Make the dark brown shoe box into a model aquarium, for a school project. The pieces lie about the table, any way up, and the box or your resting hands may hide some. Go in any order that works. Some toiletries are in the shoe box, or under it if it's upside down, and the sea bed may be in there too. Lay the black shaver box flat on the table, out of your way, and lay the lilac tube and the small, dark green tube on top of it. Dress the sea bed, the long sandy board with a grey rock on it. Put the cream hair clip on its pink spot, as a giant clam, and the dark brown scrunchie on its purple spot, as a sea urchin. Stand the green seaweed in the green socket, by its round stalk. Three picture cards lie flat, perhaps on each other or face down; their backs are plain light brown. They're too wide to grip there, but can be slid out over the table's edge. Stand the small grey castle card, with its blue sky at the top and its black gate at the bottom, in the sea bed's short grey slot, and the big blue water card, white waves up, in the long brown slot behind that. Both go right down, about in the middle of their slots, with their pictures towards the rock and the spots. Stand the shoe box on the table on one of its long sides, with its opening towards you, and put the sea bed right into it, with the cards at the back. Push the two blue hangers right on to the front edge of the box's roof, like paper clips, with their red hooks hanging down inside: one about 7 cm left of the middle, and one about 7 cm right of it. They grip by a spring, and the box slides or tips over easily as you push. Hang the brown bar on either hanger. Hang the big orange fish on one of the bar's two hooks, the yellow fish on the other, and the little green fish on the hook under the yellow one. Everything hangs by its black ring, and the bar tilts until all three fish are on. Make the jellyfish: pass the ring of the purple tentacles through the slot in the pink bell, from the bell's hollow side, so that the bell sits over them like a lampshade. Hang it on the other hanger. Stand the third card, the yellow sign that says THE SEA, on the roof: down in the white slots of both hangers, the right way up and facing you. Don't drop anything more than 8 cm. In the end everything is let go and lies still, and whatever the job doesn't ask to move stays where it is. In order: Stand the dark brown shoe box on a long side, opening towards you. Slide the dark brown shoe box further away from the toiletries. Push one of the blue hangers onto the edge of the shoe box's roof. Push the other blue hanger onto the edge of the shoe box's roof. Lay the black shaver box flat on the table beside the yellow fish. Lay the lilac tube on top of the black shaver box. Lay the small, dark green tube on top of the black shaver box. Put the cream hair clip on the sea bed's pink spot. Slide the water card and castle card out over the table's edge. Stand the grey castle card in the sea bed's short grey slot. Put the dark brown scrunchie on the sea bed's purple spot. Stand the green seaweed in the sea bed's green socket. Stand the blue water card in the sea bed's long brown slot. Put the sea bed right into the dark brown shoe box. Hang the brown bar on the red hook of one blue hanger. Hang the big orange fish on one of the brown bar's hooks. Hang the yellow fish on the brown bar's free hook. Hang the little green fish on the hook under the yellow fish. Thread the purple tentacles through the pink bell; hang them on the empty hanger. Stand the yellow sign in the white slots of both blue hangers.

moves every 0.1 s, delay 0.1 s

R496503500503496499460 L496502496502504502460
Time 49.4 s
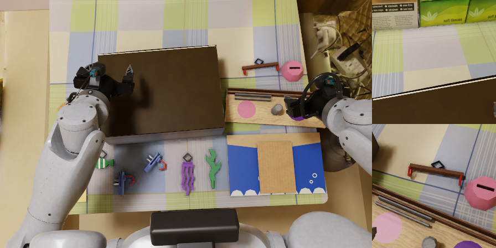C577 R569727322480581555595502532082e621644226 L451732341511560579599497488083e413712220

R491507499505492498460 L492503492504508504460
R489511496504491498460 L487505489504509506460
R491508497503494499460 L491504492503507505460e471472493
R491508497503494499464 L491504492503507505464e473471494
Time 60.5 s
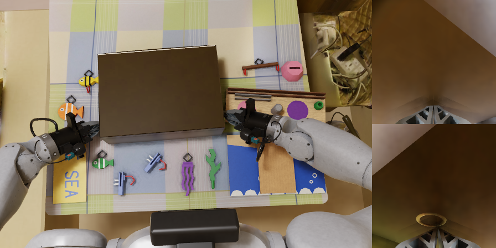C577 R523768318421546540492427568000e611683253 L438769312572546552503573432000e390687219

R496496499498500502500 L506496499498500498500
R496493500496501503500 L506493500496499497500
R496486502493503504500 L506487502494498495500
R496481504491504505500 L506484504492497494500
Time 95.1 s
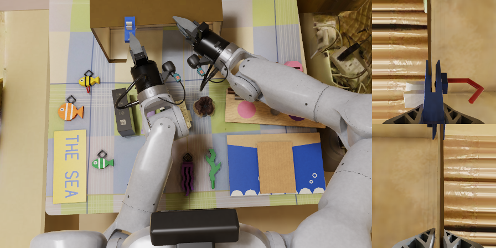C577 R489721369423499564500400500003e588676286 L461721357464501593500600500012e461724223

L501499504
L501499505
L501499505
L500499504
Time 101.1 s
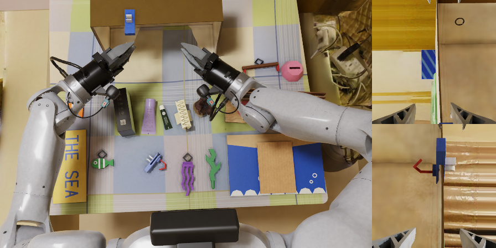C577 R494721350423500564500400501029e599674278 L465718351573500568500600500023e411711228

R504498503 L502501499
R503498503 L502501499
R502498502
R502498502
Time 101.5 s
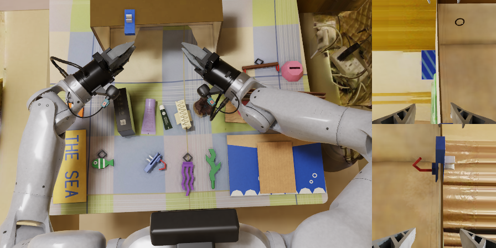C577 R495721350423500564500400500029e599674278 L465718351573500568500600500023e410711228

R502498502
R501498502
R501498502
R501499502
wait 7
R499501500e499500500
R495505499499500498500e498501502
R489512498497499495500e496502504
R484517496495498494500e493503506
R480521495494498492500e491505507
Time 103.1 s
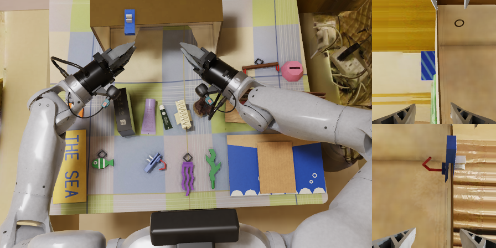C577 R493724350423505564496400503029e598675279 L465718351574500568500600500023e410711228

R477526493492499490500e488506509
R475528491491498490500e486507510
R473530487490497489500e484507511
R474533485490498487500e482508511
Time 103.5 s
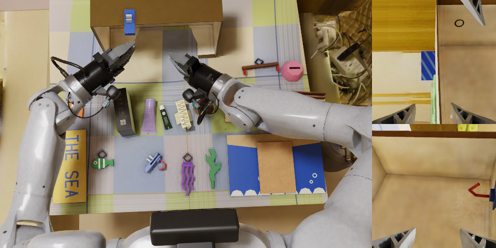C577 R485736348425525561480403514029e593677282 L465718351574500568500600500023e410711228

R473533481489498486500e480509512
R474533477488498486500e479509512
R475531474488498485500e478509511
R478530470487498485500e476509511
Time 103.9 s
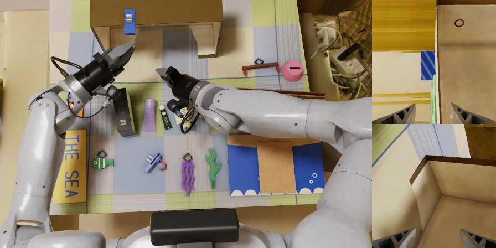C577 R477751341433551554458414529029e586680286 L465718351574500568500600500023e410711228

R479527467487497485500e476509510
R482525464486498485500e475509509
R485521462487499486500e474508508
R488517459487498486500e475507507
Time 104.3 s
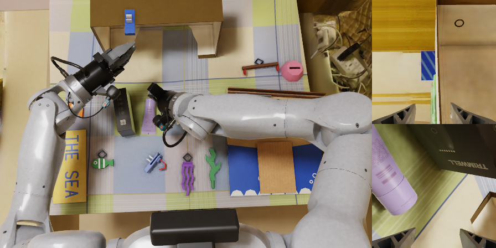C577 R472763327448575541439434543029e576683290 L465718351574500568500600500023e410711228

R490513457486498486500e475507506
R491509457487498486500e475507505
R493506457488498487500e475507504
R495502458488499488500e477506503
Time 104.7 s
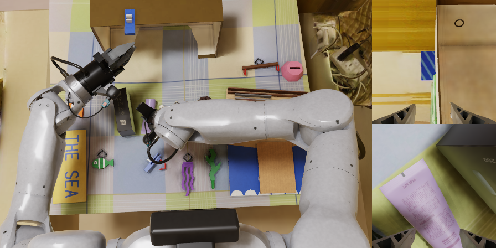C577 R471768310467591524426459553029e567685292 L465718351574500568500600500023e410711228

R497499460489499489500e479505502
R497497463490498491500e481504502
R498497466491498492500e483503501
R498496471493499493500e485503501
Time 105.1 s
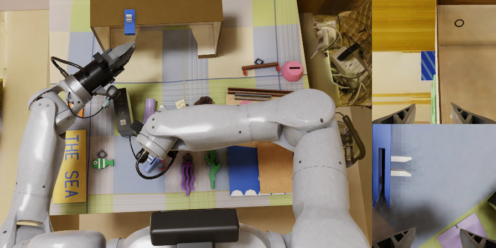C577 R472768295483598509420480557029e559687292 L465718351574500568500600500023e410711228

R499495476494499494500e488503500
R499496482496499496500e491502500
R498498489498500498500e495501500
R499499494e498501500
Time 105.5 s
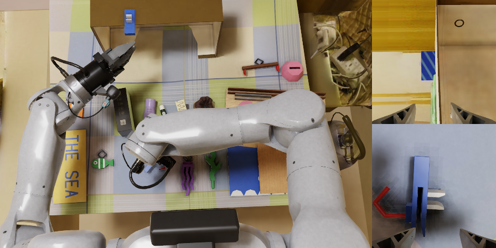C577 R473767287491600502419491557029e555688292 L465718351574500568500600500023e410711228

R499500497
hold
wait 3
R498504493498502498500e495505497
R495510481495505495500e485514492
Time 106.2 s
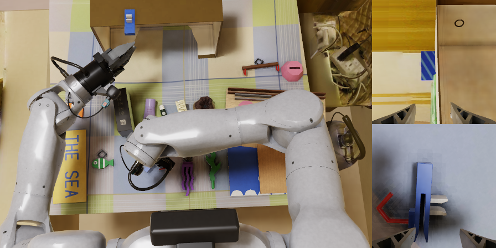C577 R472767285492600501419492558029e553689292 L465718351574500568500600500023e410711228

R492510475494505495500e482517491
R493505483496502498500e490510494
R496501495
hold
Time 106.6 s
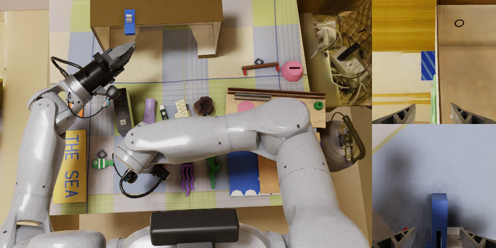C577 R471770279497600496422500562029e549693289 L465718351574500568500600500023e410711228

hold
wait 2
R498505497504500497500
R496509495508499494500
R493510491509498492500
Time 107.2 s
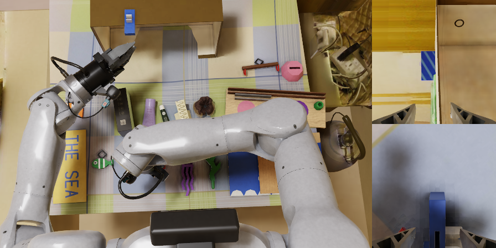C577 R470771279500600500422500563029e546693289 L465718351574500568500600500023e410711228

R494506495506499495500
R496507497505498496500e479491503
R500512501507499494500e477490502
R499510502507499495500
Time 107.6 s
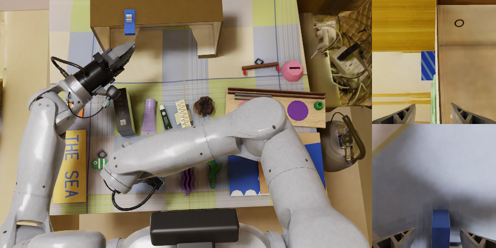C577 R469775277508599510421500562029e537691289 L465718351574500568500600500023e410711228

R498508501504499497500
R500509502
R501506501501500499470
R501503500500500500470
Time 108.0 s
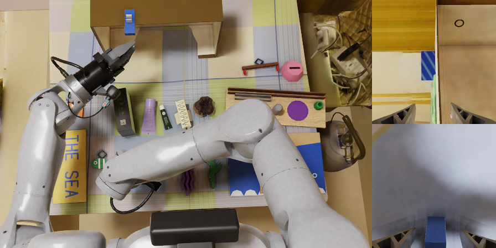C577 R469779277512598515421500561022e532690288 L465718351574500568500600500023e410711228

R500500499500500500485
R501500500500500500489
R501500500500500500489
R501500500500500500489
R503489502495500504490
R504477504490501509490
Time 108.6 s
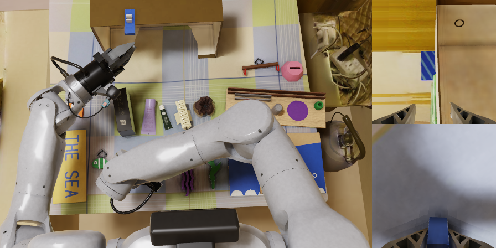C577 R469778277510599513420500561012e534690289 L465718351574500568500600500023e410711228

R507472509488503511490
R508473509488502511490e540490509
R506484507493502506490e523491506
R504495508
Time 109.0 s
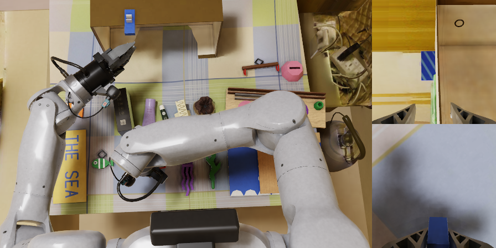C577 R470768278497600496421500562012e546689292 L465718351574500568500600500023e410711228

hold
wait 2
R501501504501500501490e502499500
R500502514504499503490e507499500
R500503528507499506490e514499500
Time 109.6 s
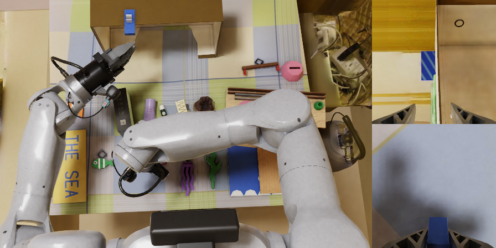C577 R470768280495600497421498562012e549688293 L465718351574500568500600500023e410711228

R499502540509498510490e522499499
R501501550512498513490e529499498
R504498557514498515490e534498496
R507493560515497516490e538497494
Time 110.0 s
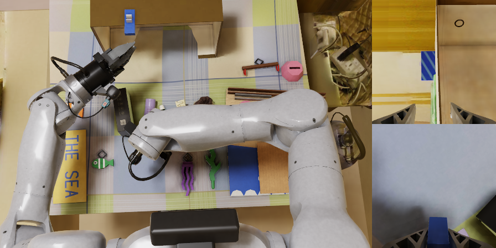C577 R467768298477597511421475556011e558687292 L465718351574500568500600500023e410711228

R510487561516496517490e540495492
R514481558516496517490e542494489
R519476554516496517490e542492487
R522471546516495517490e542491484
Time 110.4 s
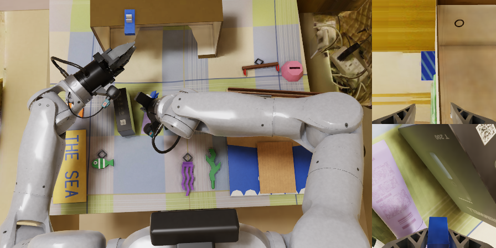C577 R468760322450582529429443540011e573685289 L465718351574500568500600500023e410711228

R525468538515495516490e540490482
R527466530513494516490e537489481
R528467522512494514490e534489480
R529469516510495512490e530490481
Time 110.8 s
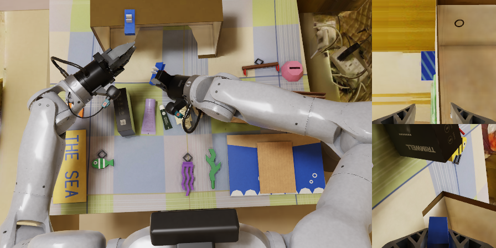C577 R475746336428559537444419519011e588681283 L465718351574500568500600500023e410711228

R525472508508495510490e525491482
R522477505506497508490e520492485
R516483502504498506490e514493488
R511490501503498503490e508496493
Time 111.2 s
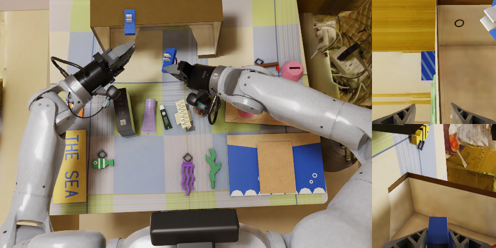C577 R484735339418543537456411507012e598678277 L465718351574500568500600500023e410711228

R505496500e504498497
hold
hold
hold
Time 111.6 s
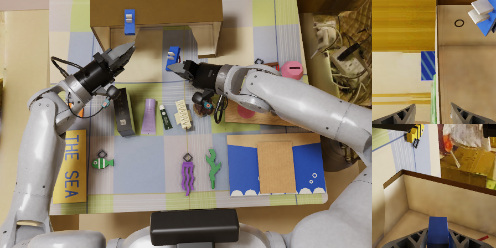C577 R486733340417541537457410505012e600677276 L465718351574500568500600500023e410711228

hold
R500498502500500502490e500501500
R499494505502497505490e499503500
R501491509503495509490e497506500
R503488511503493513490e495509500
R508487511502492516490e494511500
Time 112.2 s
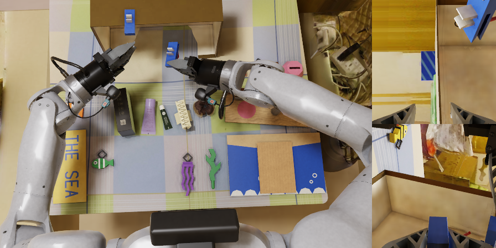C577 R486729342410531532467406499012e599679276 L465718351574500568500600500023e410711228

R513487510500493517490e494512499
R517488508498494516490e494512499
R518489506497496514490e495510499
R517492505498497511490e496508499
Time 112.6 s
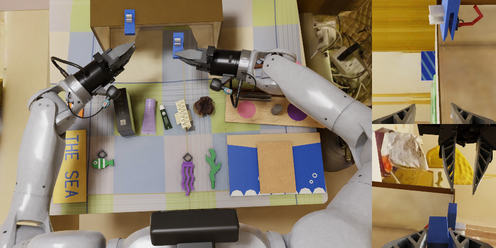C577 R491722345403508522491400498012e597683275 L465718351574500568500600500023e410711228

R511496503498498507490e497506499
R504499502499500503490e498503500
hold
hold
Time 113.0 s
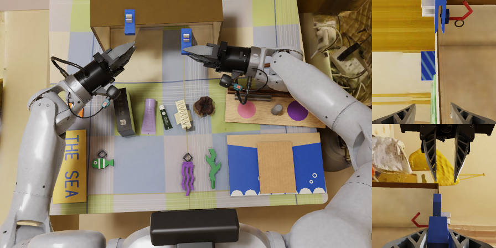C577 R495720346402500520500400500012e596684275 L465718351574500568500600500023e411711228

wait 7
L513502505500493500500
L527504511500486500500
L530504505500489499500
L528503508501490498500
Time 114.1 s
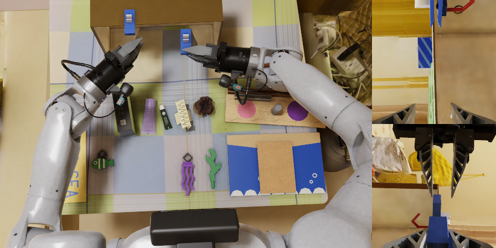C577 R495720346402500520500400500012e596685275 L471719354564501577499600500023e416715227

L527504514500488499500
L525502510500492499500
L517498512501496499500
L510500516
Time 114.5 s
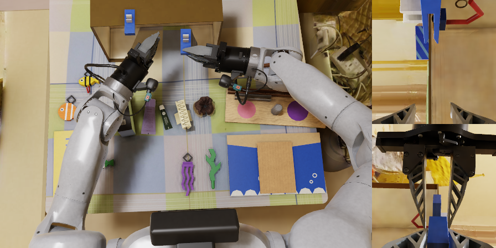C577 R495720346402500520500400500012e596685275 L480721359553500585500600500023e426720228

L508500515500498500500
L505501513
L504501511
L502501509
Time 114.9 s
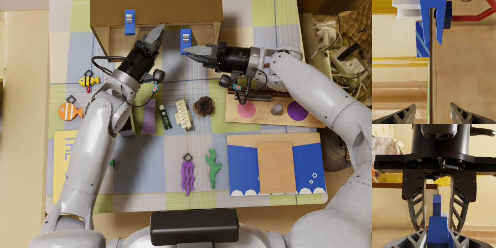C577 R495720346402500520500400500012e596685275 L483721364551500586500600500023e430721233

L502500508
L503500507
L503501507
L503501507
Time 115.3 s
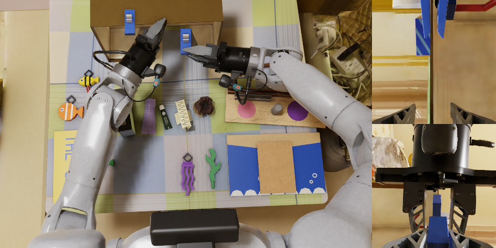C577 R495720346402500520500400500012e596685275 L483720368551499586500600501023e431721236

L502501505
L501501502500500500476
L500501500500500500476
L500501500500500500490
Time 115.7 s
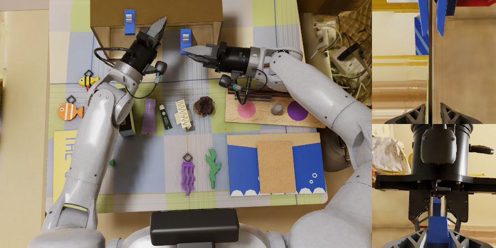C577 R495720346402500520500400500012e596685275 L484721369551500586500600500006e431721237

hold
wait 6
R500500502
R499501503
R500501504
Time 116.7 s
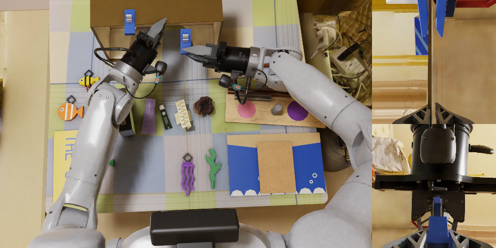C577 R495721346402500520500400500012e596685275 L484721369551499586500600500003e431721237

R500500505
R500499505499500500490
R500499503
R501500504
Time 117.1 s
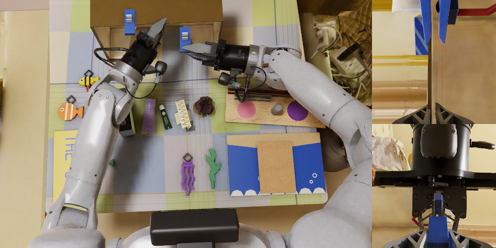C577 R495721347402500520500400501012e595685276 L484721369551499586500600501003e431721237

R501500505
R500499505
R500499504
R500499505
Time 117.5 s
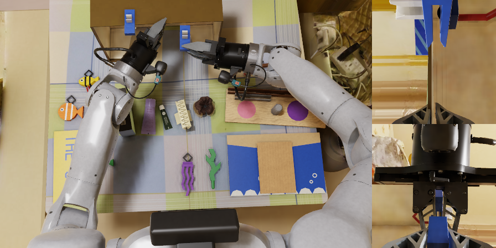C577 R495721349402500520500400501012e594685277 L484721369551499586500600501003e431721237

R500499504
R500499504
R501499504
R501499505
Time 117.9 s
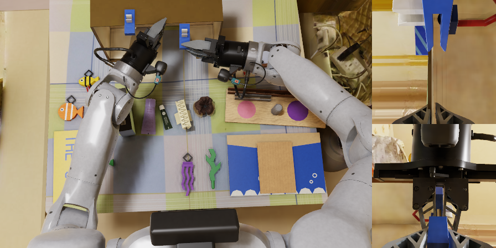C577 R494721350402500520500400501012e593685278 L484721369551499586500600501003e431721237

R501499505e498495505
R501499505e498494506
R501499504
R500499504
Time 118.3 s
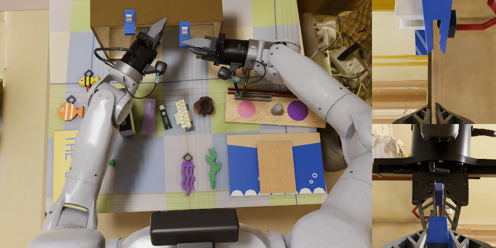C577 R494721351402500520501400501012e592684279 L484721369551499586500600501003e431721237

R500500505
R501500505
R501500505
R501500505
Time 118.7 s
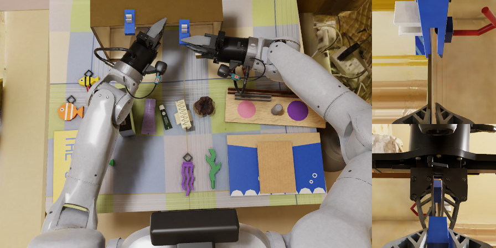C577 R494721353402499519501400501012e591684280 L484721369551499586500600501003e431721237

R501501504
R501501504
R501501504
R502501505
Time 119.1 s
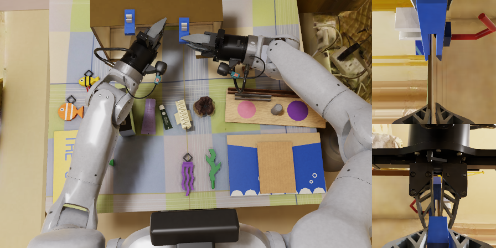C577 R494720354402499520501400501012e590684281 L484721369551499586500600501003e431721237

R502501505
R501501506
R501501505e499494505
R502501504e499493505
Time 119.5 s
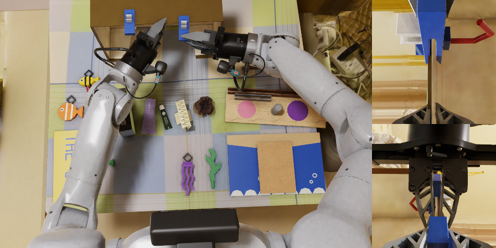C577 R494720355402499519501400501012e589684282 L484721369551499586500600501003e431721237

R502501505
R502501506
R502501506
R502501506
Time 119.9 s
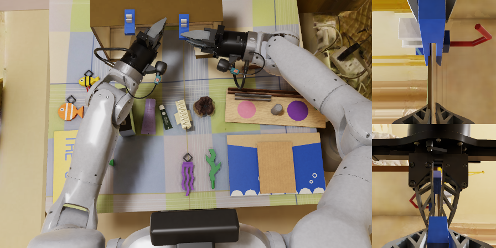C577 R494720356402499519501400501012e588683283 L484721369551499586500600501003e431721237

R502501505
R502501504
R502501505
R502501506
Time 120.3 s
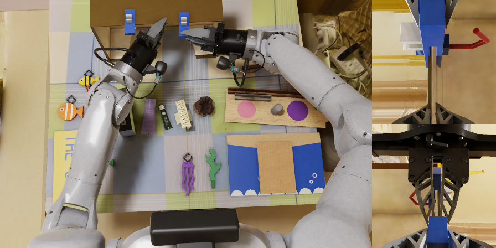C577 R494720358402499519501400501012e587683284 L484721369551499586500600501003e431721237

R502501506
R502501505
R502501505e498494505
R502501505e497493505
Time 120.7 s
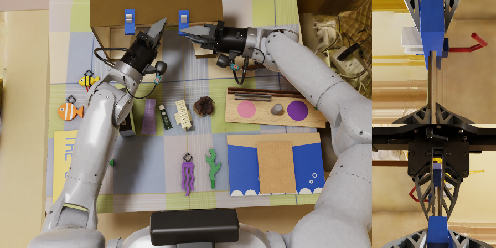C577 R494720359402499519501400501012e586683285 L484721369551499586500600501003e431721237

R502501505
R502501506
R502501506
R502501505
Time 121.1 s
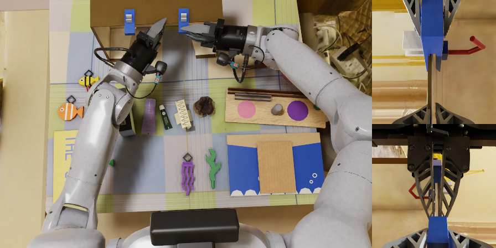C577 R494720360402499519501400501012e584681286 L484721369551499586500600501003e431721237

R502501505
R502501505
R501501505
R500500500500500500490
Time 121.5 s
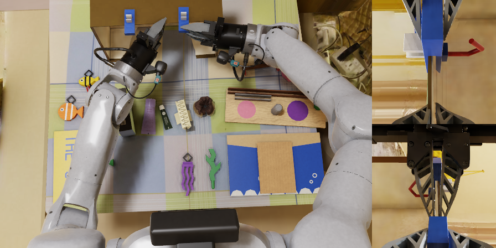C577 R494721361402499519501400501012e583682287 L484721369551499586500600500003e431721237

R500500500
hold
hold
R501500500500500500514 L501500499500501500517
R501500500500500500513 L501500499500501500517
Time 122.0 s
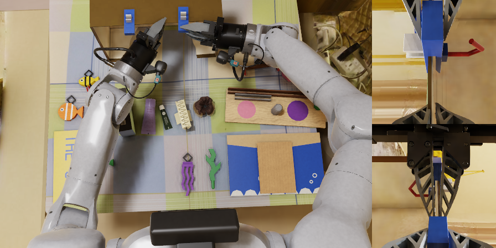C577 R494721361402499519501400501013e583682287 L484721369551500586500600500005e431721237

R500500500500500500510 L500499500500500500512
L499497501
L499496501
L499496501
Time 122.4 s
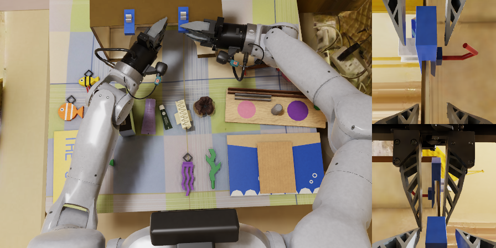C577 R494720361402499519501400501023e583682287 L484722369552500586500600500019e431721237

L499496501
R501500496 L497496495
R502500492 L495496490
R504500491 L492497488
R504501494 L493497491
R504501494 L494497492
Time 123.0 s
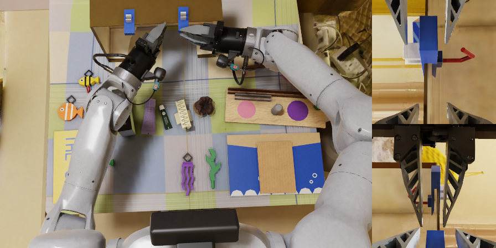C577 R493720358402499518501400501023e586681285 L483721365552500585500600500019e430721233

R504500494 L494496491
R504500493 L494497491
R503500494 L494497492
R503501495 L494497494
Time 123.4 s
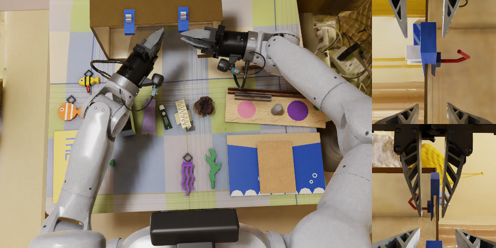C577 R494720355402499518501400501023e589680284 L482722361552500585500600500019e428720229

R505489490 L492484488
R507477484e524480489 L490472482
R508481490e517484493 L493478488
R506493498 L496491497
